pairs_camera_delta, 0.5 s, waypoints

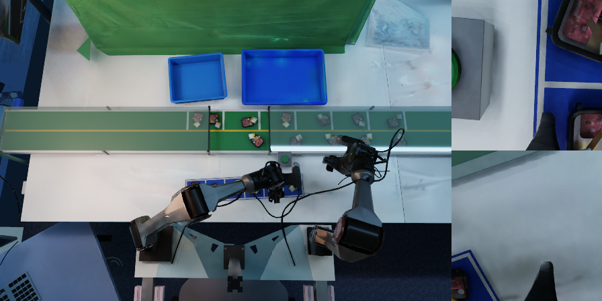R 394 68 1146, 2 26 97, 95 28 -10, 57. L 187 128 1213, 21 22 95, 7 97 -24, 54. Camera 1231, -2 -24 -97

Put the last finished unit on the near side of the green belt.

R: position x=+0 y=+0 z=+0 rotation rx=-0.1 ry=+0.0 rz=+0.1 grip=+1 | L: position x=-37 y=-35 z=-54 rotation rx=-1.1 ry=-4.1 rz=-5.6
